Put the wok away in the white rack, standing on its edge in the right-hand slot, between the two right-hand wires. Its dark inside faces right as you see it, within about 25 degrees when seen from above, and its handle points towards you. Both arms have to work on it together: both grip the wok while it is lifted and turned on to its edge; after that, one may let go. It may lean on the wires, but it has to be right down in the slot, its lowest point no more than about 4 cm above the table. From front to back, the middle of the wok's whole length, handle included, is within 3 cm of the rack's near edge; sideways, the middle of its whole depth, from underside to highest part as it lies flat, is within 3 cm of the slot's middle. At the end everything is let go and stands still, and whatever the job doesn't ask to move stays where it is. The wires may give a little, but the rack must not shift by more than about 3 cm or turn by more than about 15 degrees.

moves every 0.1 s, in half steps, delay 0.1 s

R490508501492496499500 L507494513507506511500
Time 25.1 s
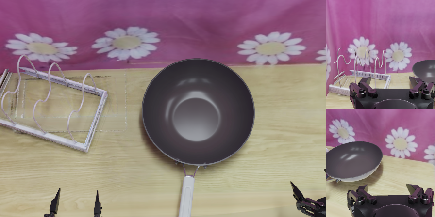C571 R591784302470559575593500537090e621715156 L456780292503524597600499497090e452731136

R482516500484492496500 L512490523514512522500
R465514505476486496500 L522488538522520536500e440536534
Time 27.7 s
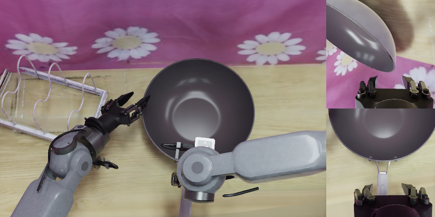C571 R523802298500600508599501490068e608700303 L489804362554545571418547533058e414765225

R488500497e492514503 L504502504
Re502512498
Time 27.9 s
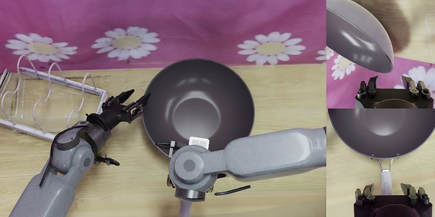C571 R521802297500600507599500488065e605701304 L490805363554547570417544534056e415764227

hold
hold
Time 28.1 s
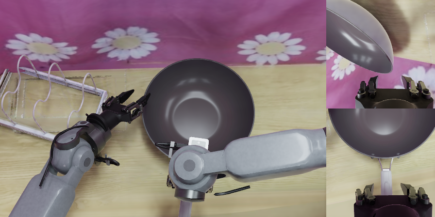C571 R521802296500600506599501488065e606702304 L490805363554547570417544534056e415764227

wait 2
R500512502 L511516507
R500522502 L518530516
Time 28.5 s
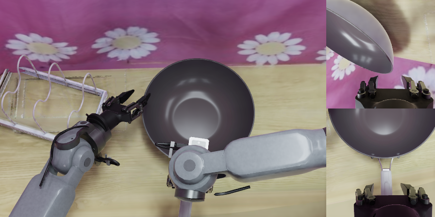C571 R521803297500600507599501488065e606703304 L490806363554547570417544534056e415765227

R502538500 L528542525498502500500
R500546500500498500500e503546492 L531548531
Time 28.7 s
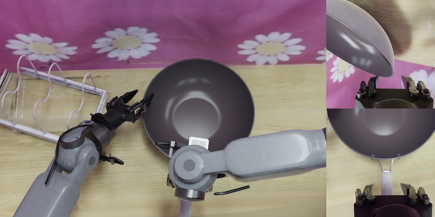C571 R521805297500600507599501488065e606704304 L493809365554547569417545534056e418766230

R502546498e503550490 L527540531498500498500
R501542494 L524534525
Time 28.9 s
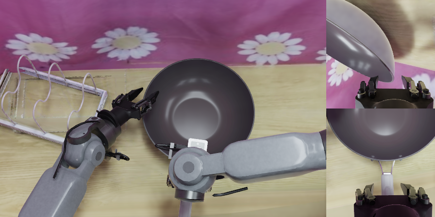C571 R521810298500600508599501489065e606708303 L496814368555548569418545534056e421767233

R500530498498500500489 L512520521500500500482
R500522498498500500489 L511512515500500502482
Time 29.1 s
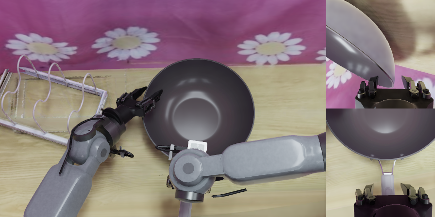C571 R521813298500600507599501489063e606711302 L498817370555548569418546534053e424768236

R498512498500500500460 L501506510500500502460
R500504498500498500460e502512496 L502500504500500500460
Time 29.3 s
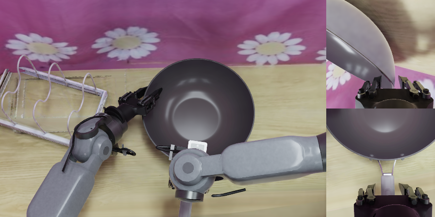C571 R521815298500600507599501488051e606712302 L499818371555548569418546534036e425768237

R500502498500498500460e502510496 L498500502500500500471
R498500498500500500471 L502498500500500500490
